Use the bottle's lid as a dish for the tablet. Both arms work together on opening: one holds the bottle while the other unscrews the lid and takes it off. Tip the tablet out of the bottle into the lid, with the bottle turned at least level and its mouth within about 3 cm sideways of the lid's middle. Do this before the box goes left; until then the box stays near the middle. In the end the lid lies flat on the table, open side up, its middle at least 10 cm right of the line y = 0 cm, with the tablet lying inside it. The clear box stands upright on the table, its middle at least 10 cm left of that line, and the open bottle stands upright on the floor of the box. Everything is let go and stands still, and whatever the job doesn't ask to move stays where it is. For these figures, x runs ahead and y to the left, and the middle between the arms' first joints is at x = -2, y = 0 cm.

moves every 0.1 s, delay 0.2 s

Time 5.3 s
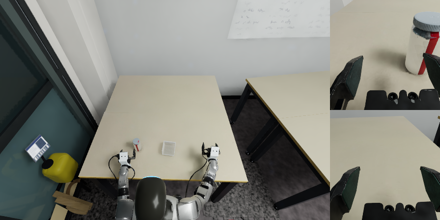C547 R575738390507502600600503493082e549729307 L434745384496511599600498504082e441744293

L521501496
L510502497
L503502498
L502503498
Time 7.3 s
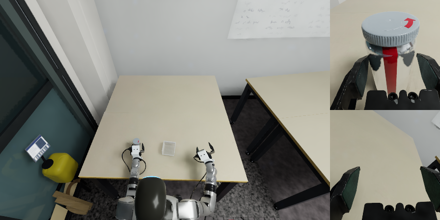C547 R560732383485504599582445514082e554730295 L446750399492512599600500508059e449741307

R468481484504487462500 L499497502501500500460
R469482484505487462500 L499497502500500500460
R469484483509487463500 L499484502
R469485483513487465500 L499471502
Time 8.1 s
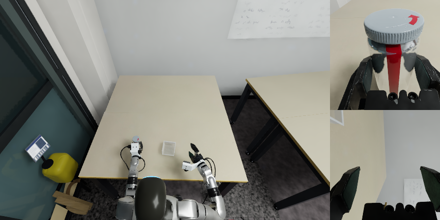C547 R536721371459513590500401515082e563722287 L446741398495513599600501505053e447741307

R470488482518484467500 L553487448487529493490
R470488482517485467500 L555488447488530494490
R467490482520485469500 L555491446487531494490
R465490481522484471500 L552493445487530494490
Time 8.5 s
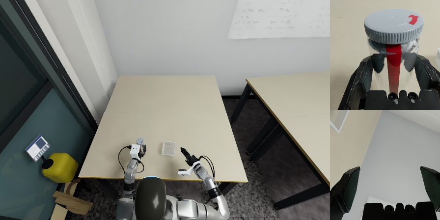C547 R525717365446515583460409490082e565717286 L460732384522523595598494479053e445742304

R460495479527483476500 L550494445487530494490
R456498477530482479500 L549493445487529494490
R456501477530483483500 L539496455489524496490
R458501478529483484500 L534495461491521495490
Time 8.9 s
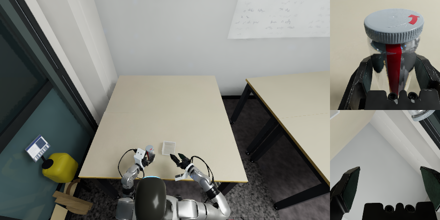C547 R510715358433514573439433457082e565716288 L477728366553532578585483449053e446741305

R468501483523487488500 L522496474494514495490
R477501488517491491500 L510498488496507496490
R489501495509496496500 L504500496498503498490e489498498
R496499499505499499500 L502500498e489498498
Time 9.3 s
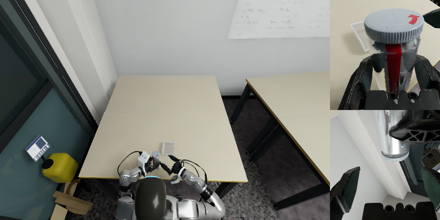C547 R496715351421506561442462428082e562722291 L486727355568536564573476436053e443739308

R501498502 L502499499
R502497502 L502499499
R502497502
R503497502
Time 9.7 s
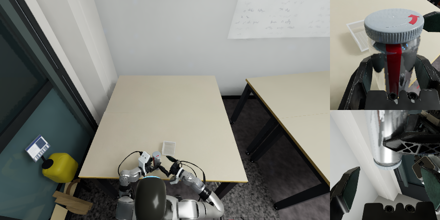C547 R494716349419505559443467425082e561723291 L487726355570536562571476434053e441739308

R503498502
R502498502
R501499502
hold
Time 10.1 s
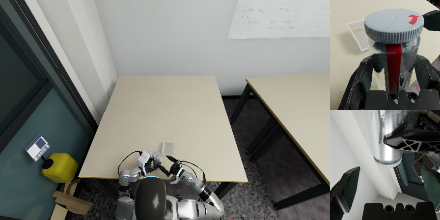C547 R494715350420504559443467425082e561723291 L487726355570536562571475434053e440739307

hold
hold
hold
hold
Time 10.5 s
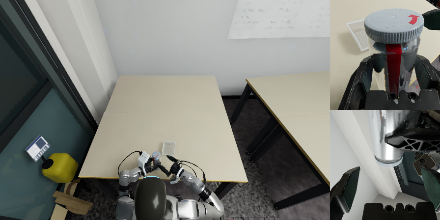C547 R494715350420503560443467425082e561723292 L487726355570536562571474434053e440739307

R494499505
R489497509
R481500514499499499488
R477503516498500499488 Le486496497
R479506515497500499489 Le482495497
R483508512497500498494e492498520
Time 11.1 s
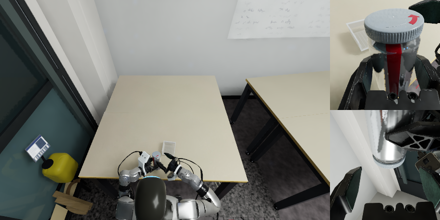C547 R490712354420501560443469424074e558725297 L487727355570536562571475434053e440739307

R490508507498500498492e498494513 L504497499
R493504504499500499494
R497503501499500500460 Le486494498
R498501501499500500460 Le487495498
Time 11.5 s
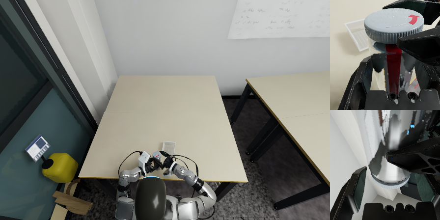C547 R485714358420503560442469425062e555725304 L487726355570536561571474434053e436738307

R499500500500500500460
R500500500500500500460
R499501500500499500460
R499500499499494502490 L500500500500506498490
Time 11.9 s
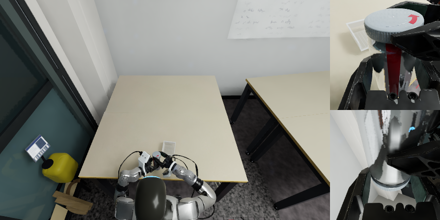C547 R484714358420503560442468425050e555725305 L487727355570536562571475435053e434737306

R499500499499489504490 L501500499500512495490
R499500498499483507490 L501499498500519492490
R499499498500480509490 L501499498500523491490e480488498
R499498498500476510490e500489513 L502498498501526489490e479484502
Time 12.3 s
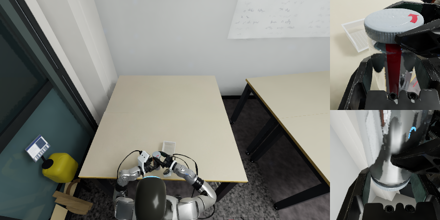C547 R484714359416501554449467421050e555724306 L487727355576534556564472429053e432736306

R500498498500475511490e497487518 L502498498501528488490
R500498498499473512490 L502498498501530488490
R500499497498473512490 L501499497500530488490
R500499498498475511490 L501499497501528489490
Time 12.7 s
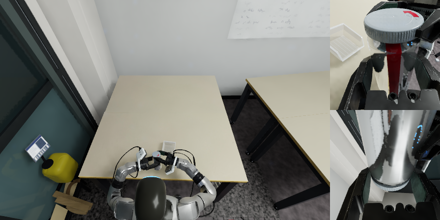C547 R484714359404491528477463410050e554721310 L488726354593522529535464413053e426731307

R500499496498476510490 L501500496501527489490
R501500498499480508490e481490522 L499500498501522491490
R501501499500482506490e482488521 L498501499500519493490
R501496501499489505490 L498502499501511496490
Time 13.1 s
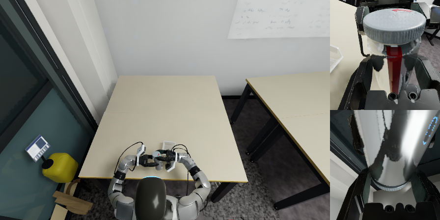C547 R484713358402478500509461408050e548720317 L489726353600508496499462408053e427727313

R501492504499496503490 L498505500501504499490
R501489502 L499503498
R501489503 L498502500
R501492503 L498501501e495495500
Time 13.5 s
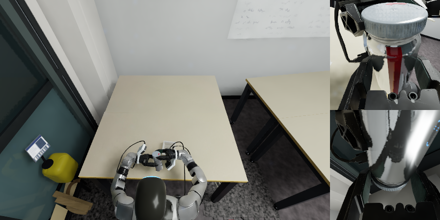C547 R483713359404475488522461410050e544717322 L489727351598502482484462409053e430726317

R501493502 L498499502e495495501
R501494502 L498497503
R501494501 L499495504
R501494501 L498496504
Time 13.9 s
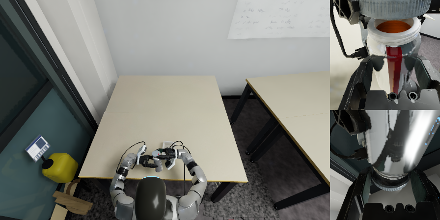C547 R483712359404475488522461411050e544716323 L488728351598503481484462409053e429726317

R501494501 L498496503
R501495501 L499497503
R501496501 L499498502
R500498500
